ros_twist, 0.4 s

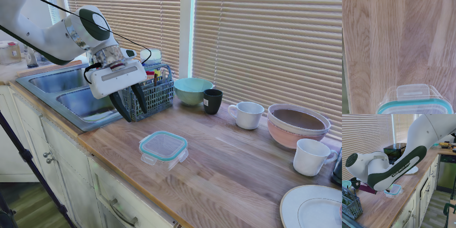R 542 54 136, 3 -53 -85, 100 6 0, 67. Camera 134 -432 465, 68 56 -47, 64 -77 1

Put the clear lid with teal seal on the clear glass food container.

twist: {linear: {x: 0.000, y: 0.001, z: 0.000}, angular: {x: -0.01, y: 0.00, z: -0.01}}
gripper: {position: 0.068}
